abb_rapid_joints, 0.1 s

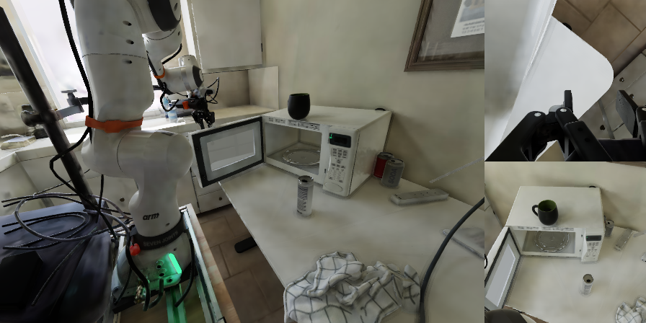R joints 50 6 13 -119 -9 133 34, 295 525 279, 14 10 -98, -56 83 1, 47. Camera 52 -469 537, 36 83 -42, 90 -43 -9
MoveAbsJ [49.8,6.5,12.6,-119.1,-9.2,132.8,33.7], vmax, fine, tool0;
g_MoveTo 47.5;

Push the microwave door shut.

MoveAbsJ [48.8,1.0,11.4,-126.2,-8.0,135.2,31.6], vmax, fine, tool0;
g_MoveTo 47.3;
